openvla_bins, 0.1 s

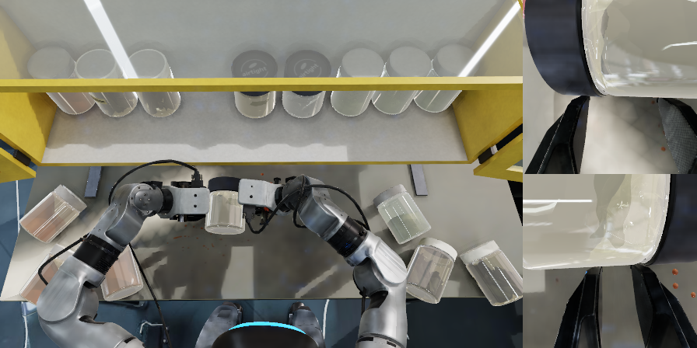R -26 69 761, -64 19 75, 6 -95 30, 19. L -127 61 756, 56 9 83, 0 99 -11, 48. Camera 805, 0 -41 -91

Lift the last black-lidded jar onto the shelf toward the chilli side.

124 128 115 137 125 126 55 124 128 114 138 125 126 150
